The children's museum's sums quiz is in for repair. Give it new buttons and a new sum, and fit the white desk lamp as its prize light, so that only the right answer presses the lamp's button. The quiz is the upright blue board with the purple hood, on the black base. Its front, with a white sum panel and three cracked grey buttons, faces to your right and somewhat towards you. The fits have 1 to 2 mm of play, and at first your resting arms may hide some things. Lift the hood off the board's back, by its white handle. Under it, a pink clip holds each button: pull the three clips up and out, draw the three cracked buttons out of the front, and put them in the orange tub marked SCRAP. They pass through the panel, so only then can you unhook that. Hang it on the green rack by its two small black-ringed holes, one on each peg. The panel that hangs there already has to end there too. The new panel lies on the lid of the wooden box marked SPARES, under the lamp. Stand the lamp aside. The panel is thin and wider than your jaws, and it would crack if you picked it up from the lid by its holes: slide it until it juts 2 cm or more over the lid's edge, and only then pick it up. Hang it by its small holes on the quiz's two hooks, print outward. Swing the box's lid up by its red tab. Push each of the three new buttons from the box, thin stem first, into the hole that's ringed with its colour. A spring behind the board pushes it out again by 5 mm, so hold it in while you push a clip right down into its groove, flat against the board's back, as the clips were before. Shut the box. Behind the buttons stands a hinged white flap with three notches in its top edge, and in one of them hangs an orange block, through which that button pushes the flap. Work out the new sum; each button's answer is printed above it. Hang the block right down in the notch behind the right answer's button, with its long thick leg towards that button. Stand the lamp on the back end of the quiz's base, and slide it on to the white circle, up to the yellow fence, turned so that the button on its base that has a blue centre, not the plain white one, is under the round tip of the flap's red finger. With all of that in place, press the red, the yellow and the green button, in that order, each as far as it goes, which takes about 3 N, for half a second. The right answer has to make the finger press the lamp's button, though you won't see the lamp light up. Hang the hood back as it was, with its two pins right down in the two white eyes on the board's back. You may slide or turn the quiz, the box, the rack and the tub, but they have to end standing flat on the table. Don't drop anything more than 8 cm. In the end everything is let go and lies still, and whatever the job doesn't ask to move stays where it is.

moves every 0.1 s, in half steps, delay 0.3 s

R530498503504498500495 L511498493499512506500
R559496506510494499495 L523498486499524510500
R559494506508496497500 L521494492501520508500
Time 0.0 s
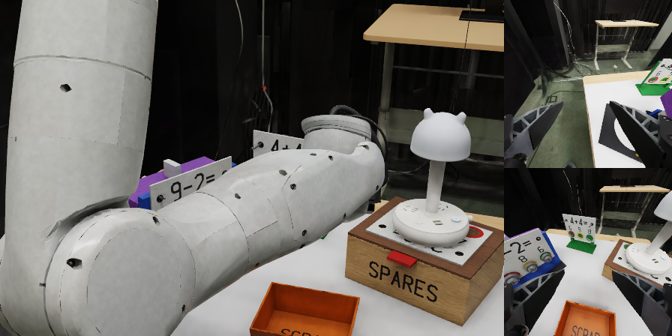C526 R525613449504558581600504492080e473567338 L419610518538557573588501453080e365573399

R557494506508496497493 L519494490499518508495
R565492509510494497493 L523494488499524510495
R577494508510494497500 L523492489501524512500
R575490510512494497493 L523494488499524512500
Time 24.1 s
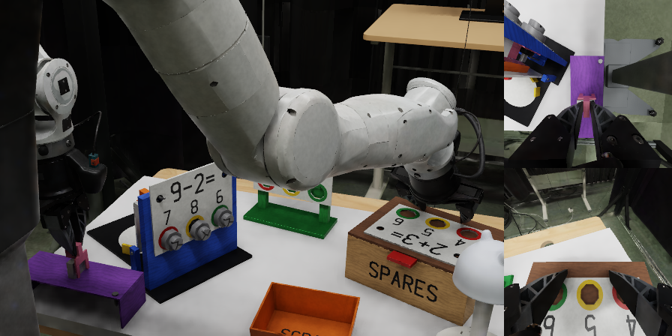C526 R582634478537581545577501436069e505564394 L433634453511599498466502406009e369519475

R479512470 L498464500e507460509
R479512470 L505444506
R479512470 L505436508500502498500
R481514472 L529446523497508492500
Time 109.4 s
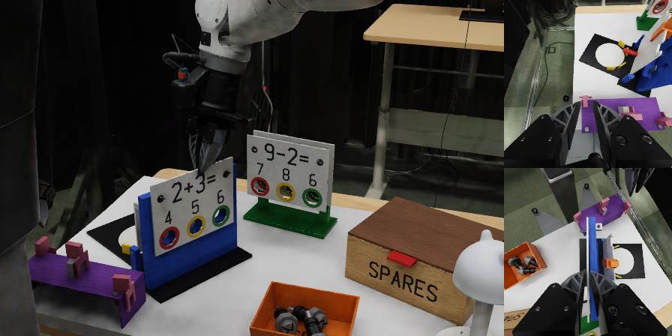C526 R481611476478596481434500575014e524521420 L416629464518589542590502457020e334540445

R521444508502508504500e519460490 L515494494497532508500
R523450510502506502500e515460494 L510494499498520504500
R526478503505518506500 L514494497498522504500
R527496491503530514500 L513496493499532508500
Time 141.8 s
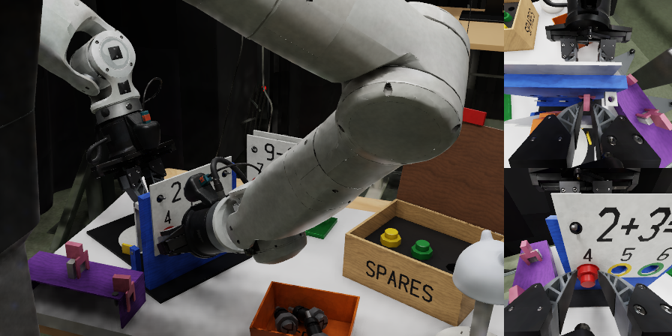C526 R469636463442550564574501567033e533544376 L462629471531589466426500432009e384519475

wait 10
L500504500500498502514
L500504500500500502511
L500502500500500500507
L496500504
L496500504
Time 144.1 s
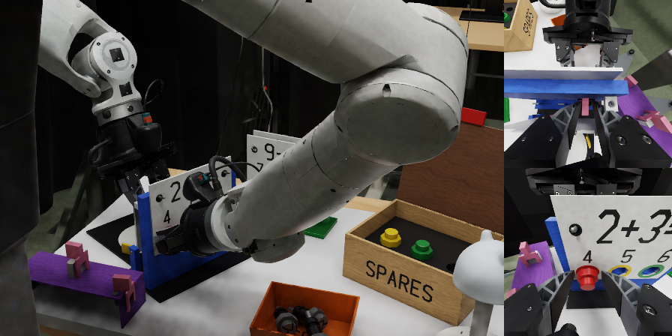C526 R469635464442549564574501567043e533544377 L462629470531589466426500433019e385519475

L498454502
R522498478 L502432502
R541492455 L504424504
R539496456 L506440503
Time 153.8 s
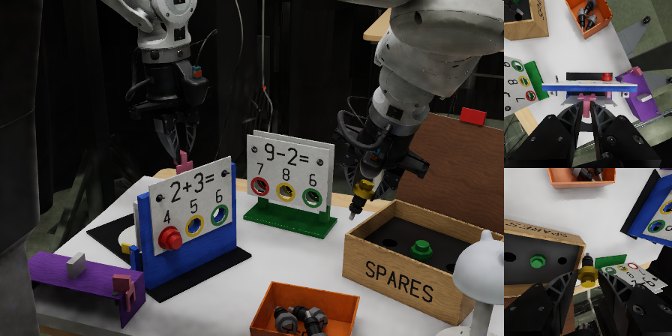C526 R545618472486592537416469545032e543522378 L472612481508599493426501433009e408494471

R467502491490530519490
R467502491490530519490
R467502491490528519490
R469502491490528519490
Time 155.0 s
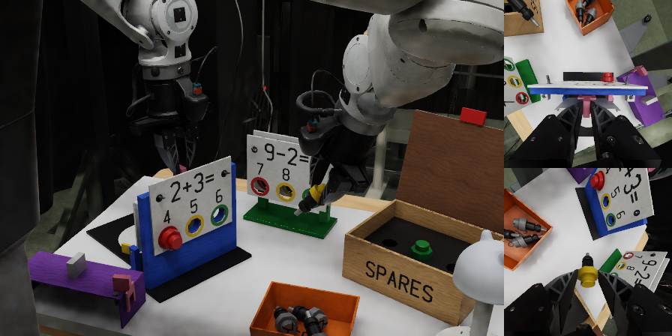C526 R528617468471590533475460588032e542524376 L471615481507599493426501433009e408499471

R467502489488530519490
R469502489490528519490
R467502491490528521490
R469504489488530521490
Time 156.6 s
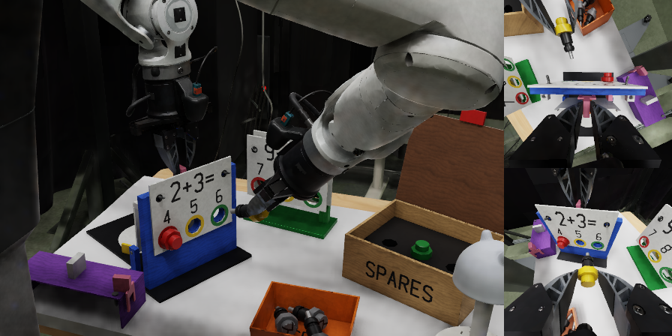C526 R503623463441571538560507579032e539533372 L471615481507599493426500433009e408499471

R469532491489516533490
R467532493489516533490
R467530493491518533490
R467528493491516531490
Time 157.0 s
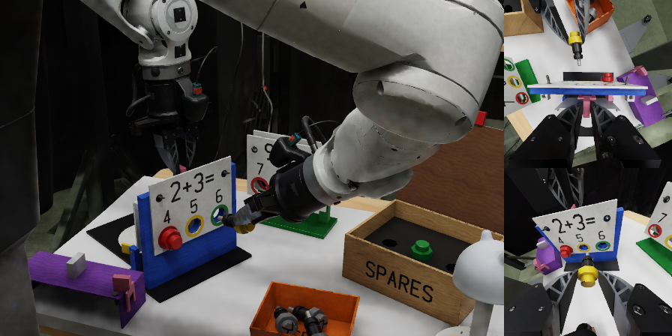C526 R497629461430558542566529570032e535540373 L471615481507599493426500433009e408499471

R477522494494510519490
R481512506497504510490
R481504512499502506490
R481502514498502504490
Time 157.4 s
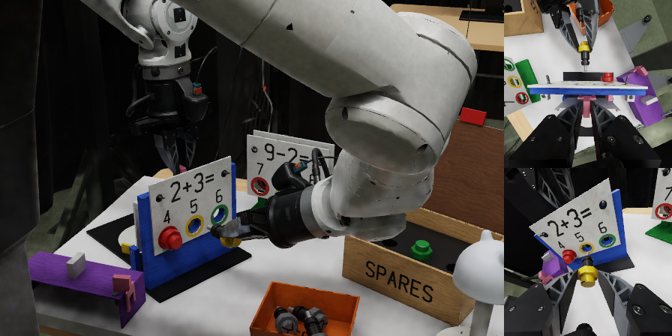C526 R492634459425547546565545561032e531547375 L471615481507599493426500433009e408499471

R487500513500502504490
R491502513
R489500511500502504490
R487500511
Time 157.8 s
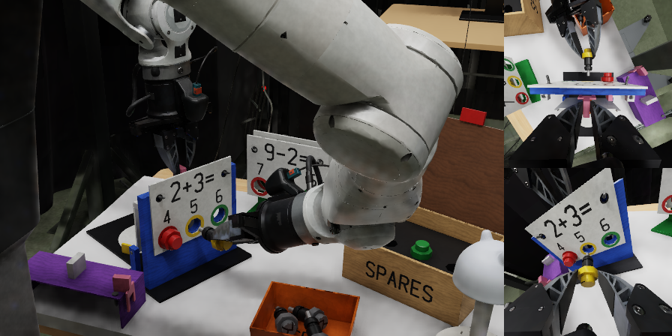C526 R489635461424545546564548559032e529549376 L471615481507599493426500433009e408499471

R489500511500502504490
R493500509
R496498504
hold
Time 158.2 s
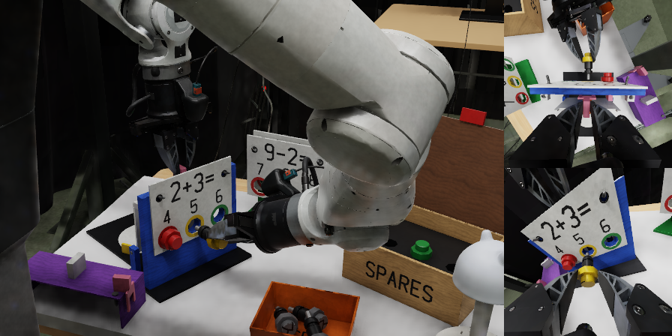C526 R487635463423544547564550559032e528550377 L471615481507599493426500433009e408499471

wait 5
R502502500
R506504497500502500490
R498502504 L504508496500502500492
R489502511 L505516493
R482500518 L507522493498502500492
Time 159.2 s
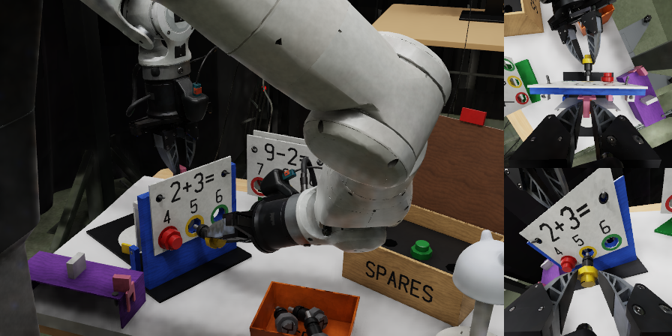C526 R487635463423543548564550558032e528551378 L472615481507599493426500433009e409500471

R478500522 L504522496
R478500524 L502524498
R478500522 L502522498
R486500516 L502514498
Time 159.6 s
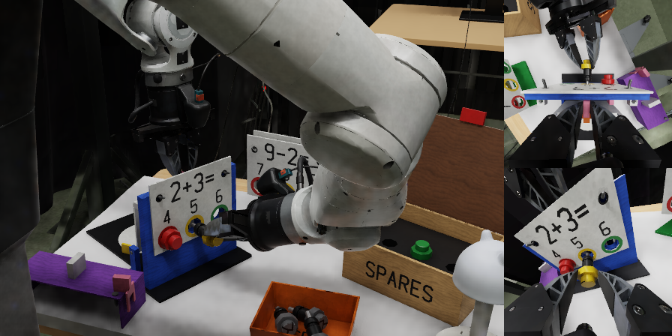C526 R484635466424543548565550558032e527552379 L472618480507599492425500433009e410502471

R489500513 L502506500
R491502511
R489500511
R493502509
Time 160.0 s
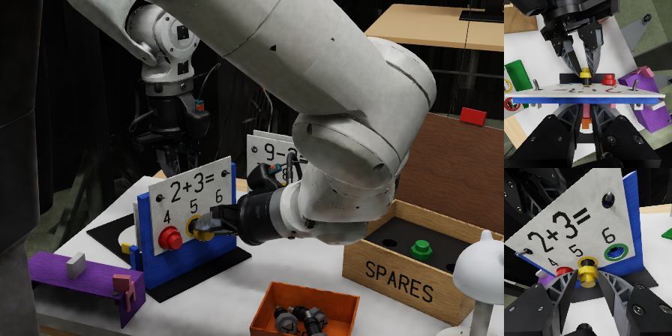C526 R481635469424543548564550558032e525553381 L472621479507599492425500433009e410504471

R493502509
R493502509
R491500509
R491500509
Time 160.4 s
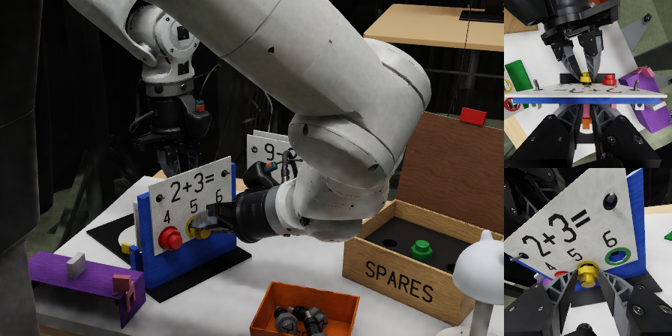C526 R480635471423543548564550558032e525553383 L472621480507599492425500434009e411504471

R493500507
R496500504
R496500502
R496500502
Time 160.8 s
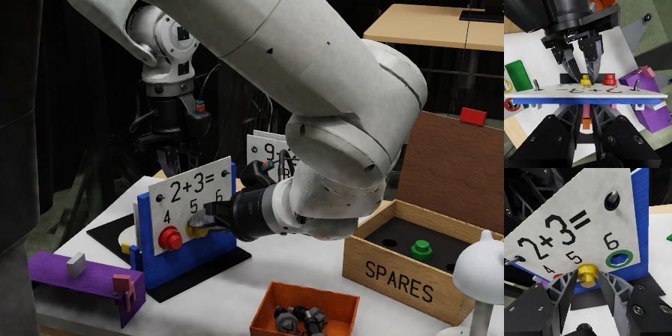C526 R479635472424543548564550558032e524553383 L472621480507599492425500434009e411504470

R496500504
R496500504
R496500502
R496500502
R496500502
R496500502
R496500504
R496500502
hold
R498500502 L502508498
R498500502 L502518498
R496500502 L500524496
R496500502 L500524496
R498500502 L500520496
R498500502 L500512496
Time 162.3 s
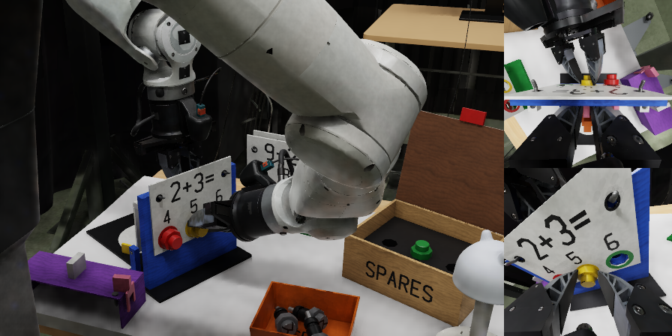C526 R479635472424543548564550558032e524554383 L473624480507599492425500434009e411506470

R496500502 L500510496
R496500502 L500512496
R498500502 L500512496
R498500502 L502512496
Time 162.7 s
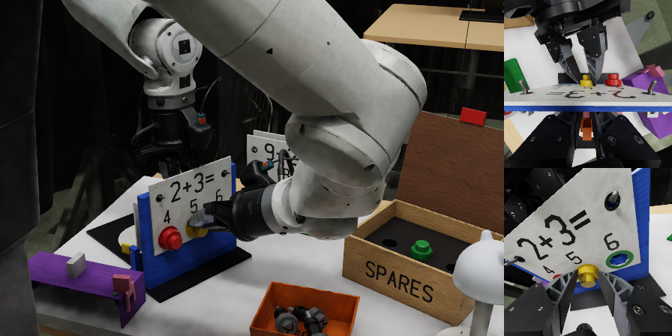C526 R479635472424543548564550558032e524554383 L473627480507599492425500434009e412509470

R496500502 L502512496
R496500502 L502508498
R498500502 L502504496
R498500502 L500502496
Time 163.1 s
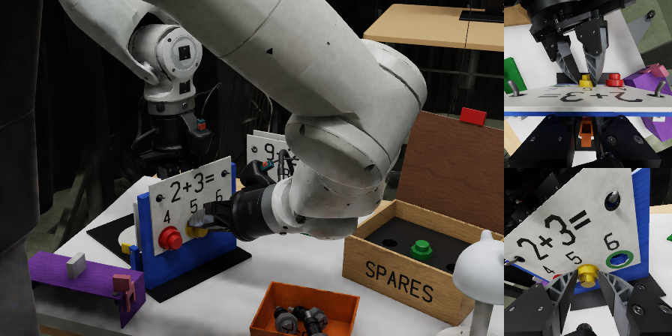C526 R479635472424543548564550558032e524554383 L472629480507599492425500433009e413510469

R496500502 L500502496
R496500502 L502502496
R498500502 L502502496
R498500502 L500502496
R496500502 L500502496
R496500502 L502502496
R498500502 L502502496
R498500502 L500502496
R496500502 L500502496
R496500502 L502502496
R498500502 L502502496
R498500502 L500502496500500498514
R496500502 L500502496500500498511
R496500502 L498502498500500500507
R498500502 L496500504
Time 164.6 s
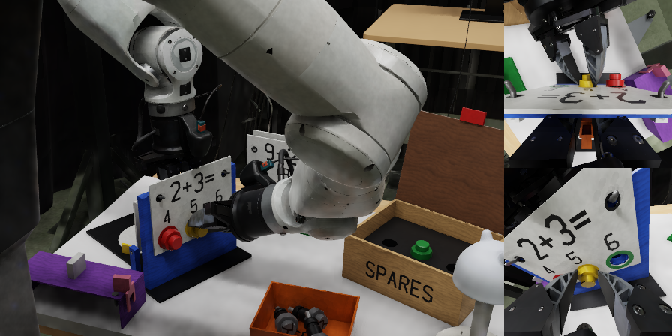C526 R479635472424543548564550558032e524554383 L473629480508599492425500434012e413510469

L496500504
R498500502 L496500504
R498500502500500500514 L496500504
R498500502500500500513 L496500504
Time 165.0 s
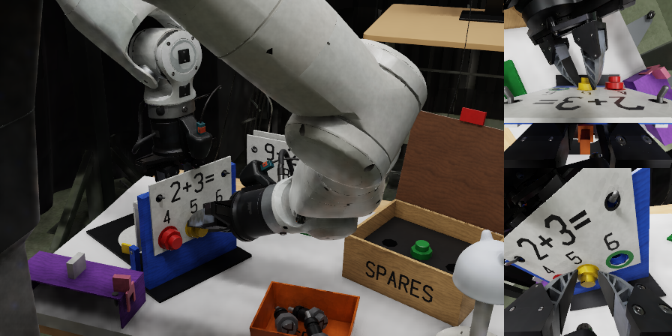C526 R479635472424543548564550558032e524554383 L473629479508599492425501434019e413511469

R498500502500500500511
hold
hold
hold
hold
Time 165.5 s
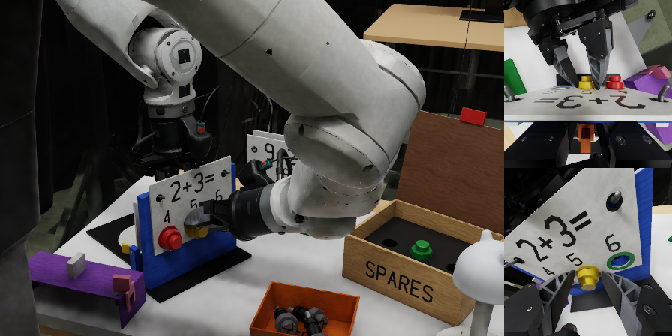C526 R478635473424543548564550558043e524553383 L472629479507599492425500434019e412508470

L500476500
L500452500
R518496480 L506430501
R536492460 L506424501
R540496458 L506438501
R548496463497496490500 L477462494497496494500
R559490466496490484500 L446478488495488492500
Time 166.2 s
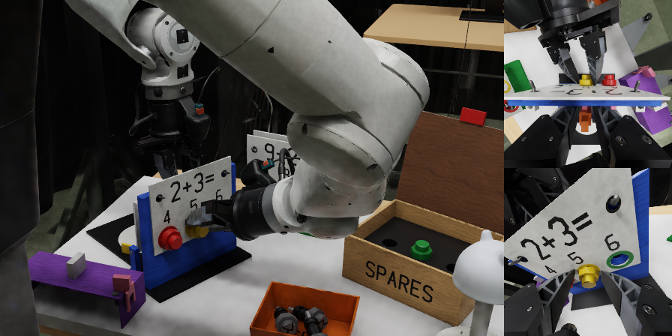C526 R481634469423543548564550558043e526552382 L472618479507599492425500434019e409503471

R552488476497492486500 L453486489495490494500e434490521
R541490492496494484500 L456500487495492492500e435504517
R534492498496490480500 L448516479493488491500
R539490506498488478500 L433524477491486491500
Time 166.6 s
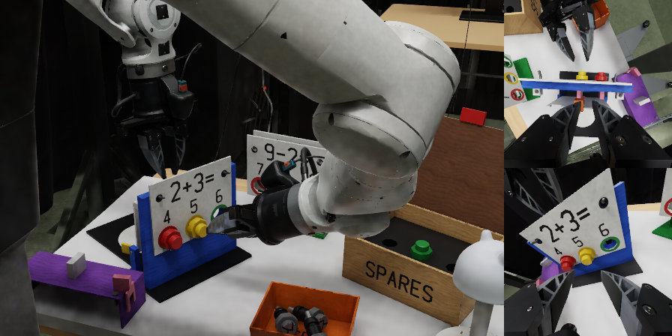C526 R491633463425550544566547559043e530547378 L465613479511599491429501430019e399497474

R525490507499492488500 L458514484493492495500
R525490505499492488500 L463518476495490494500
R532494501496490482500 L458524464495484488500
R539488506496488478500 L441530454489482489500
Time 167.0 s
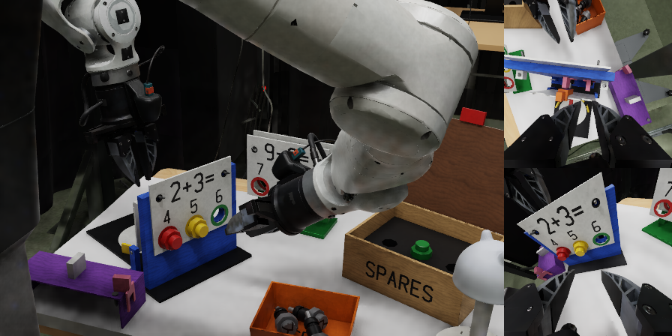C526 R497632463429561536567540563043e534543379 L454616476519598488436503423019e384499477

R537488506496488478500 L464530444489482489500
R537488508496488478500e505488510 L485530433491480489500e449550495
R537488506496488480500 L494530424491482489500e453556493
R533488507496488482500 L508526425491484489500
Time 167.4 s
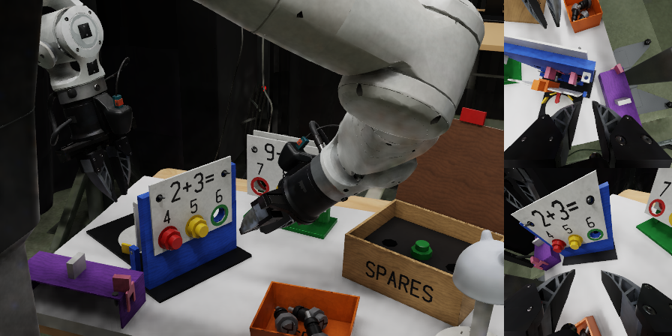C526 R505632462437573527567532567043e535540381 L446622467528595487447504415019e374504477

R533490505496488480500 L518522424491486491500
R535490508498488478500 L524520425491486491500
R521492506499492488500 L515512452495492494500
R525492505497492486500 L513514452495492494500
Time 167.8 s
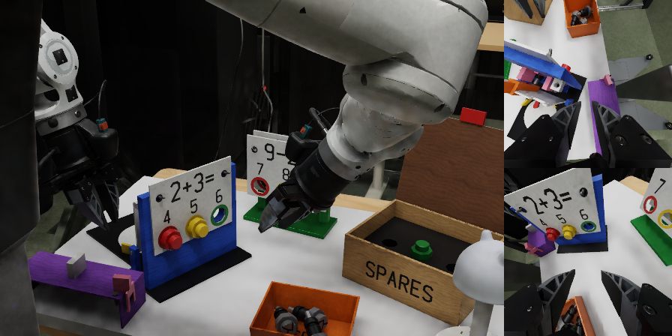C526 R511630463445581520565526571043e536537383 L447627455535592486456503410019e368512476

R538496502494486479500 L522516443495488490500
R531492509496488480500 L517516438493490493500
R537492512496488478500 L510506465496496496500e495530490
R547494507493482473500 L507500487e493514495
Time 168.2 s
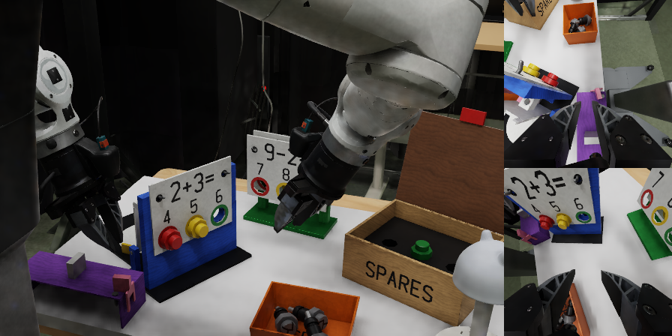C526 R518630462455588513562520575043e537535386 L450630446541590487464503407019e368519474

R551492511495482470500 L504498498
R552492513495482470500
R551496509493482469500
R551496511493482469500
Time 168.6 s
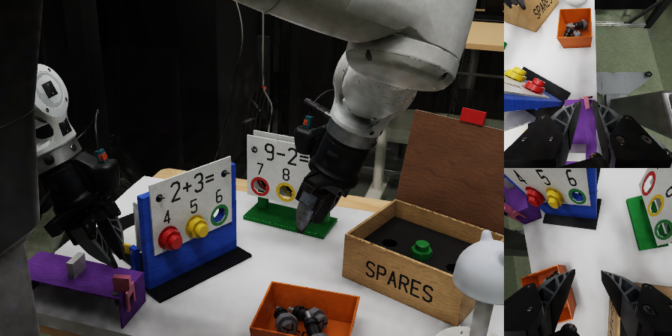C526 R529630463475597504556511582043e537532391 L451631441543589486466502406019e367524473

R549498511493482471500
R549500511493482471500
R549502509493482469500
R549504509493482469500e484508524
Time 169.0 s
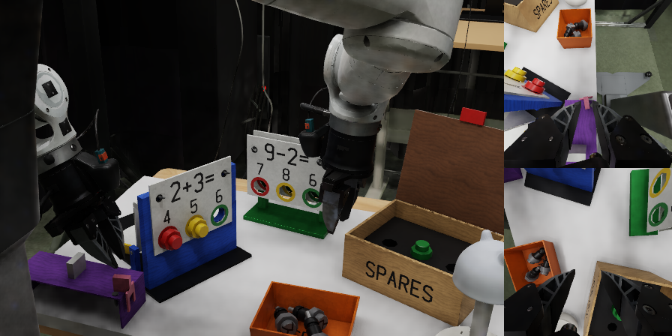C526 R540630464495600497548505587043e536530396 L451631441543589486466502406019e367524473

R549504509491482471500e484510524
R545510503491482473500
R522508502494488483500
R521504506496490484500
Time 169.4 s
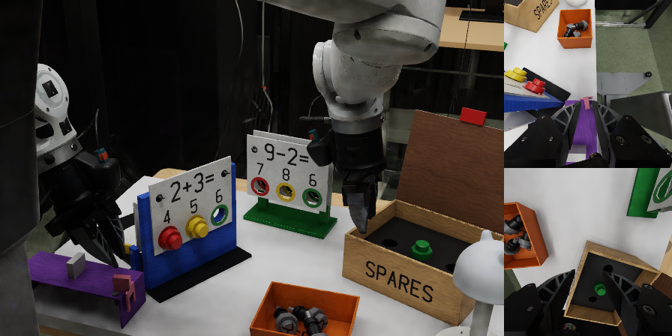C526 R552630465519598492537500593043e533530401 L452631441543589486466502406019e367524473

R529502505496490482500
R529504505494490485500
R519502506497492488500
R513502505497494490500
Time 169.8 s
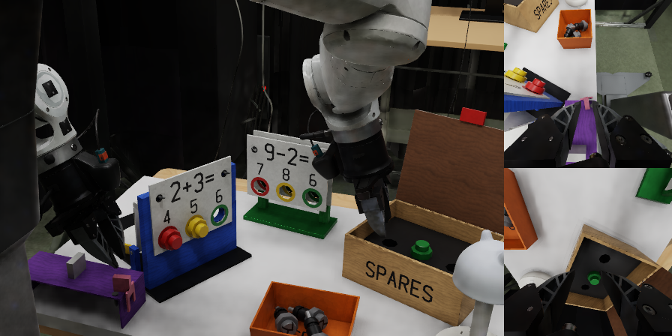C526 R559632465535593490528500596043e531531405 L452631441543589486466502406019e367524473

R512502503497494492500
R512502503499494492500
R510502503499496492500
R508502501497496494500
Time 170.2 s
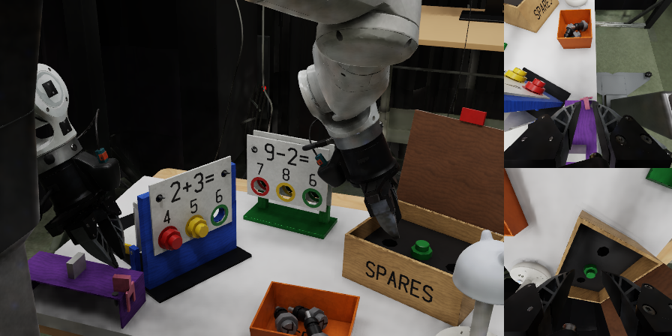C526 R562632466542590490524500597043e530532406 L452631441543589486466502406019e367524473

R508502501497496494500
R510502501497496492500
R506502501
hold
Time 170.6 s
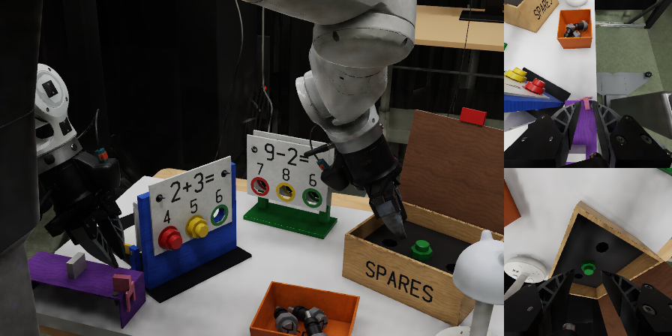C526 R565632466547588489522500598043e529533407 L452631441543589486466502406019e367524473

hold
hold
hold
R510524497 L500522500
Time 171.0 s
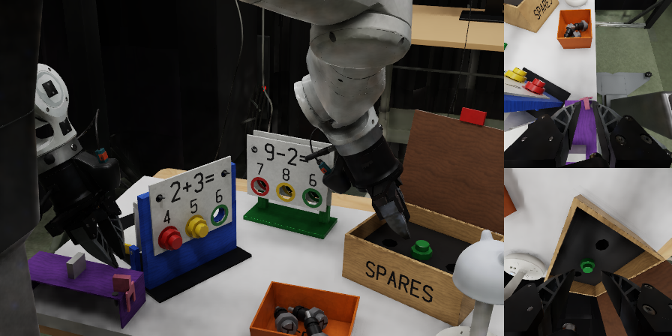C526 R565632467548587490521500598043e527534408 L452631441543589486466502406019e368525473

R521546494 L500542500500496500500
R521554488 L498548498
R517550490 L498544498
R508534495 L498530500
R500520496 L498518498
R496510498500498500460 L498508498500502500481
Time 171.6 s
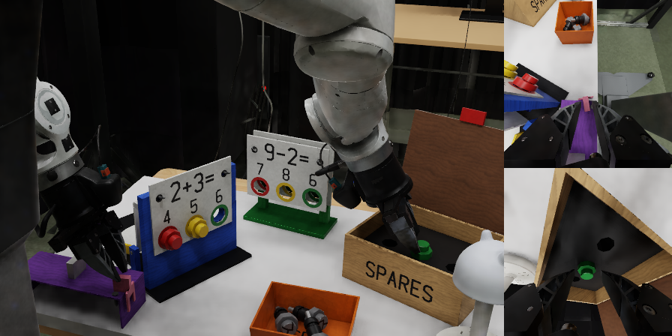C526 R571641466549587490521500598043e524538410 L452639441544589487468502405019e369528472

R498506498500498500460 L498502500500502500481
R498504498500500500467 L498502500500500502492
R498504498500500500468 L498502502500500502492
R498504498500500500468 L498502502500500500492
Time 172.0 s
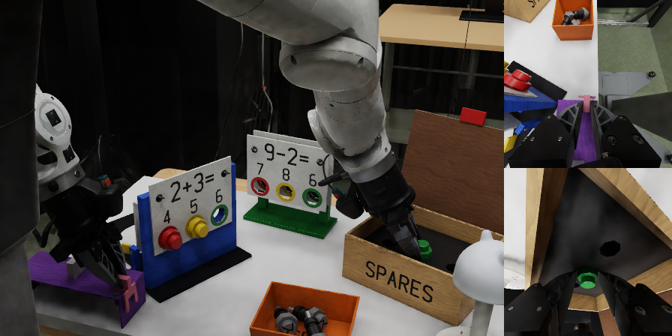C526 R571643466549586490520500598033e521540412 L452641441544589486467502406009e370530471

R498480498 L498482502
R498456498 L498462502
R504424500 L503440506
R506410501 L505430508e468472503
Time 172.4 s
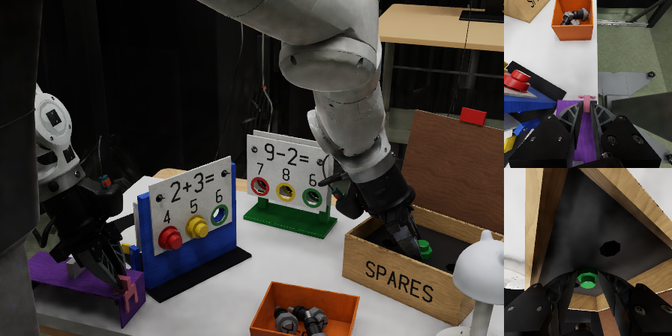C526 R571641465549586490520500598033e524537410 L451639440543589486467501406009e369528472

R502404502504502504490 L514416523502504500492e470462505
R496406502507504507490 L524406534500508498492
R484440502510506515490 L529412545504508498492
R476476503512508519490 L523428544504508500492
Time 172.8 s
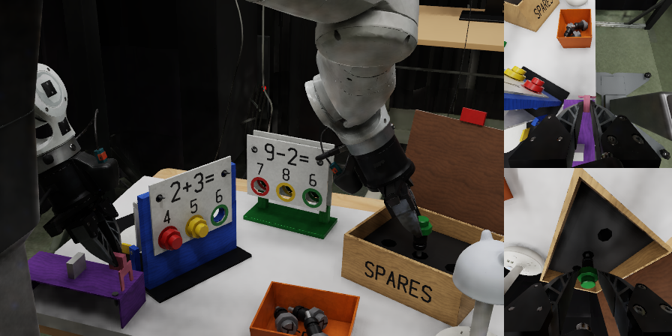C526 R569627465548587490520500598033e531530405 L451627441542590485466500406009e365523473

R470496499512508519490e513504468 L522434538502510498492
R480500498507506513490e508508477 L515456531502506498492
R479508490505506513490 L515456531502504500492
R467508493508506519490 L518444532502506500492
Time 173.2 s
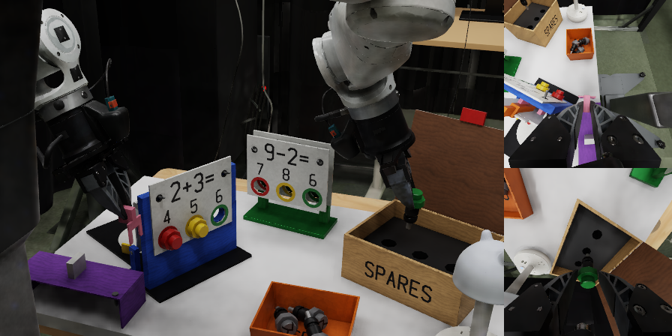C526 R564619467537593496525494597033e536525399 L456611448541589481459500409009e364513475

R463504496510506521490 L525432544504508498492e500466502
R479502494505504513490 L517456530502506500492e500482500
R479504494507506513490 L518458532502504500492
R468504499510508517490 L518448534502508500492
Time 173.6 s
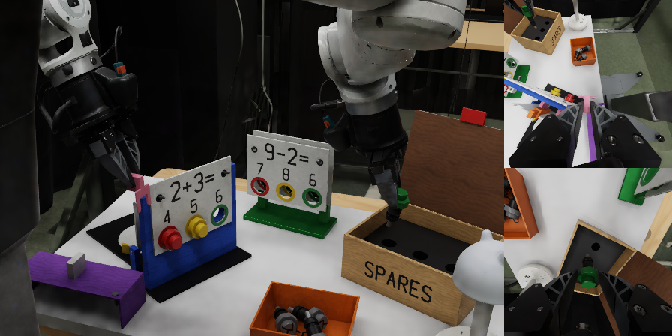C526 R558620467525597500530492595033e538526395 L459601453540589479454500411009e364507475

R465504496510508519490 L525434544504510498492
R479504494507504513490 L520456532504506498492
R479504492507504513490 L525472542504508500492
R467506495510506519490 L530476551500514502492
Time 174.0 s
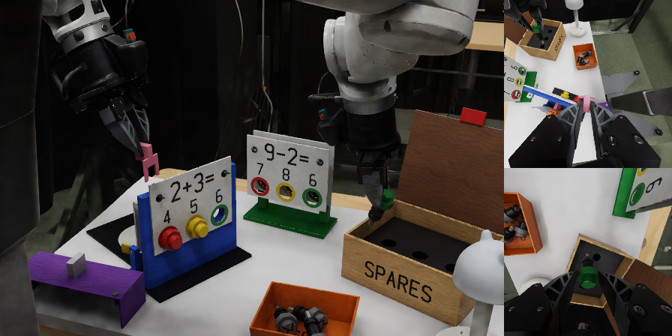C526 R552620467514599506535489593033e539526391 L462591458539589477450500414009e366502476

R463506496510508521490 L537470568502514500492
R481506494505506513490 L523482546504508500492e523496504
R479506494505504513490 L521510542502508500492e528512503
R470506497510506517490 L527530543498512500492
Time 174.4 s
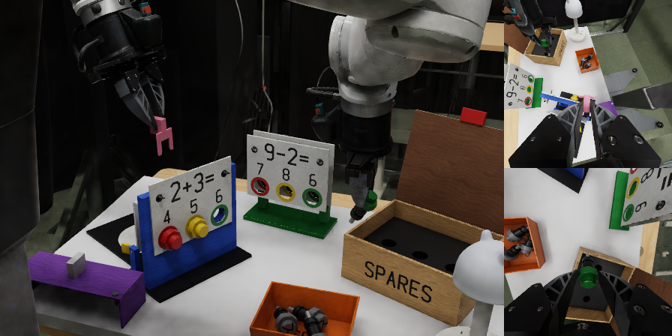C526 R546621467502599513541487591033e540526386 L468586467537589473442500419009e371498476

R463508496510506521490 L530538559500512502492
R477508492505504513490 L520526538502508502492
R479508494505506512490 L518532534502508502492
R468508499510506517490 L522542540500512500492
